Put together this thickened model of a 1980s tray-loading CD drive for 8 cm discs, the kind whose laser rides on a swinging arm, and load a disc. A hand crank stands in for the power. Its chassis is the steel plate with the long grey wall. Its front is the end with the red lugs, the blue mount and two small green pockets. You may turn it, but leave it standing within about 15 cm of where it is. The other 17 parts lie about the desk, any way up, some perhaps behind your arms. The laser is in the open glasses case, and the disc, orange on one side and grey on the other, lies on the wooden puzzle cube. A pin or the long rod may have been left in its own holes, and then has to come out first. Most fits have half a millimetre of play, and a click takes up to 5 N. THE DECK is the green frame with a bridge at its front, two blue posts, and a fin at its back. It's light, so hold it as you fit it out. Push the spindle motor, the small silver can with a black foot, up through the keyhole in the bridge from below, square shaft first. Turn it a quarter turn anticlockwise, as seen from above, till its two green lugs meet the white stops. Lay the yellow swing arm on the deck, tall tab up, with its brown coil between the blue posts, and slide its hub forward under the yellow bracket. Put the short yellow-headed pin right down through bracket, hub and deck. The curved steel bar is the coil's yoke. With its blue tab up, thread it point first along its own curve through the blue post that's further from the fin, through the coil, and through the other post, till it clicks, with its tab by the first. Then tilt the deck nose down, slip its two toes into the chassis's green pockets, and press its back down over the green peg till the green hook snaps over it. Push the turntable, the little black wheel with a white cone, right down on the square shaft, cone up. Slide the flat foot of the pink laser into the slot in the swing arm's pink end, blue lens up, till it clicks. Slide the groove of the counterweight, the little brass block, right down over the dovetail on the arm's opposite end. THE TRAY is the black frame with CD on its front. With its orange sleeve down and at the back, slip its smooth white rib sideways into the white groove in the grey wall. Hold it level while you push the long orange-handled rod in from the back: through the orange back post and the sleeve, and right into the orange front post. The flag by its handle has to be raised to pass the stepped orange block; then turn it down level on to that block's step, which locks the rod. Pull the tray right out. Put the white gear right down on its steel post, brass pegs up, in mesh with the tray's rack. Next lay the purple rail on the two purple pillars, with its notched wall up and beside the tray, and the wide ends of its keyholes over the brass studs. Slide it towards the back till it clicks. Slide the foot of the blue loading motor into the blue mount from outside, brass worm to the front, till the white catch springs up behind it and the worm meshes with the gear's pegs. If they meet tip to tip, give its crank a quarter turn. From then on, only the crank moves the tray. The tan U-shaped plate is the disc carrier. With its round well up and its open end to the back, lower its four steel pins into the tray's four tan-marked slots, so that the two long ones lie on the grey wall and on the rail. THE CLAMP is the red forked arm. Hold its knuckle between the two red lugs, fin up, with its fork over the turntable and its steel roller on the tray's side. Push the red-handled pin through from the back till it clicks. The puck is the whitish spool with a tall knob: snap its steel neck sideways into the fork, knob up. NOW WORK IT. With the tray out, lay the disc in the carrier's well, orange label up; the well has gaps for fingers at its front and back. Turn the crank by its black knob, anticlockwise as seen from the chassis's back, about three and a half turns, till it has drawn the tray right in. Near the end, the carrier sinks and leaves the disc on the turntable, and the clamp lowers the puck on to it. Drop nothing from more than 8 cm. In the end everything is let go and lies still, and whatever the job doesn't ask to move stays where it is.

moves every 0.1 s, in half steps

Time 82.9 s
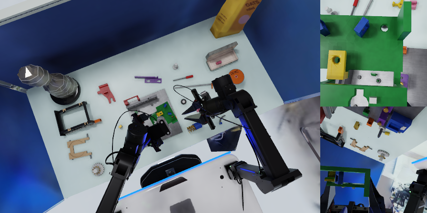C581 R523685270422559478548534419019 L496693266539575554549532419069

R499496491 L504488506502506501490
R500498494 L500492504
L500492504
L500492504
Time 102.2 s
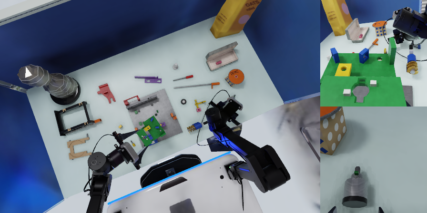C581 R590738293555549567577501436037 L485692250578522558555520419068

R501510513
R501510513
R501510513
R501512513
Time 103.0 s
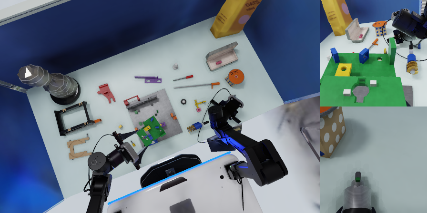C581 R592741295554550567577501437024 L485692250578522558555520419068

R495502502499498502476
R497502501499498502476
R497500501499500502476
R497500501
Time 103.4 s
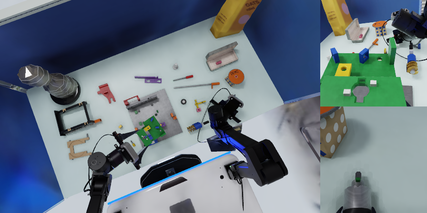C581 R592741296554550567578501437024 L485692250578522558555520419068

hold
hold
hold
R500486500 L501500503493496495490
R500472500 L500500504486492492490
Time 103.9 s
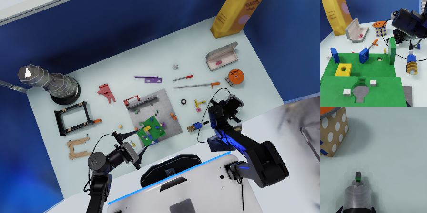C581 R591739296553552567578502437024 L484692250578522559556517419068

R496450499501498496490 L501500509475486488490
R493438495500496494490 L502500511466484487490
R476440484501486487490 L501496513463482484490
R462448477499478480490 L499496513462480483490
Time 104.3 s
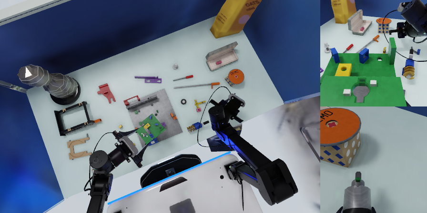C581 R588730295550550571581502441024 L485692252575526561563500422068

R451458470499472474490 L502498511462482483490
R448460469502472473490 L500498511463482484490
R468472479502482479490 L501500509474486490490
R468470479504482480490 L501504509474486490490
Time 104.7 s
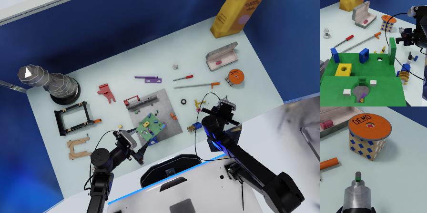C581 R577724290540545580591491460024 L485691254572532562569478431068

R459466473503476475490 L501502509470486488490
R465470480504482480490 L499500508476488491490
R467470481504482480490 L501500509474486490490
R456466474502476477490 L503502510470486488490
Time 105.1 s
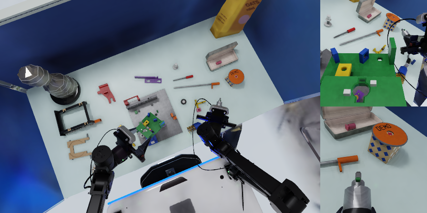C581 R568720285530541586595482475024 L485691255569537562572463441068

R467470481505482483490 L502502507476488491490
R467470481504482480490 L500502506474486490490
R456464476505476476490 L501500509471484487490
R464468482505482483490 L501498509478488489490
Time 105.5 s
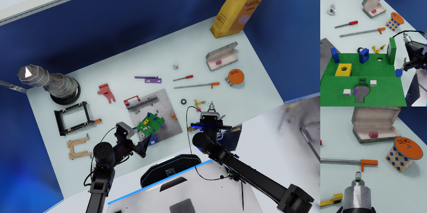C581 R559715281519538591596472492024 L486691257568542561573449454068

R464468482505482481490 L502502507476488491490
R455464478506476479490 L501500509470486488490
R462468483505482483490 L500500506476488491490
R462466481505482483490 L500502506474486490490
